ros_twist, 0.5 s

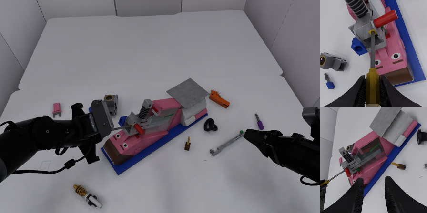R 249 -192 266, 75 46 -47, -3 -70 -72, 24. L 342 163 190, 51 -35 -78, -86 -27 -44, 14. Camera 7 37 688, 63 -5 -77, -8 -100 0

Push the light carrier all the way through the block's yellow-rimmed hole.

right_twist: {linear: {x: 0.000, y: 0.000, z: 0.000}, angular: {x: 0.00, y: 0.00, z: 0.00}}
right_gripper: {position: 0.025}
left_twist: {linear: {x: 0.013, y: -0.019, z: -0.012}, angular: {x: 0.00, y: -0.01, z: 0.00}}
left_gripper: {position: 0.000}
